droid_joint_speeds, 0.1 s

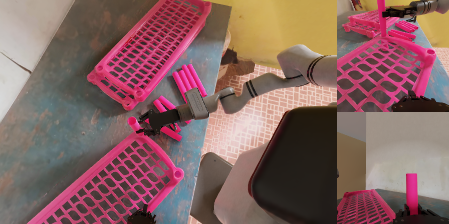R joints 17 103 -147 -69 -154 38 187, 375 23 162, 60 80 0, 80 -60 0, 22. L joints 15 -109 70 92 106 93 -88, 214 221 55, 29 -66 -70, -92 -40 0, 0. Camera 207 91 743, 19 -27 -94, -82 -57 0

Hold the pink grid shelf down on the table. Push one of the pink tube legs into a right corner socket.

[0.02, 0.06, -0.02, 0.14, -0.01, 0.08, 0.01, 1.00, -0.01, 0.00, 0.00, -0.03, 0.01, -0.01, 0.02, 1.00]
